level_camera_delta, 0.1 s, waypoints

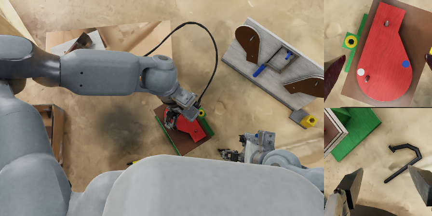R 241 1049 42, -23 96 15, 97 25 -7, 63. L 84 994 162, 31 92 -24, -62 1 -78, 100. Camera 1190, 0 98 20, 100 0 0

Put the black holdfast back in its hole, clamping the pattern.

R523525502473529504487 L500499500500500501501
